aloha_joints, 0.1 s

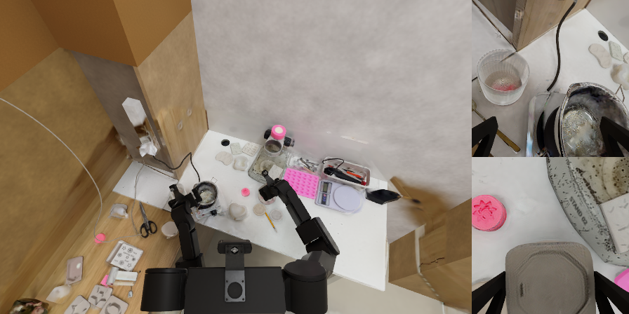R joints -32 26 33 -81 -38 10 69, 518 -182 59, 39 25 -89, 56 -83 1, 80. L joints 8 7 8 114 6 16 -69, 451 221 148, 79 0 -61, 28 -88 37, 99. Camera -99 7 1268, 57 -2 -82, -2 -100 1
[0.146, 0.130, 0.142, 1.984, 0.109, 0.275, -1.196, 0.99, -0.557, 0.459, 0.578, -1.405, -0.664, 0.179, 1.196, 0.80]

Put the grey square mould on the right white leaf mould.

[0.140, 0.133, 0.140, 1.983, 0.109, 0.275, -1.189, 0.99, -0.544, 0.453, 0.593, -1.377, -0.650, 0.185, 1.175, 0.65]
